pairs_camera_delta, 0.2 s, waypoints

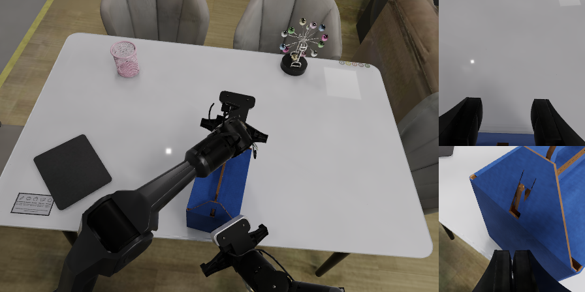R 2 202 678, -48 -25 84, 83 -44 34, 0. L 40 -48 768, 7 -15 99, 97 25 -3, 39. Camera 814, 9 -51 -86

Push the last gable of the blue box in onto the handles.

R: position x=+0 y=+0 z=+0 rotation rx=+0.0 ry=+0.1 rz=+0.0 | L: position x=+1 y=-2 z=-4 rotation rx=+0.4 ry=+0.8 rz=-0.6 grip=+1
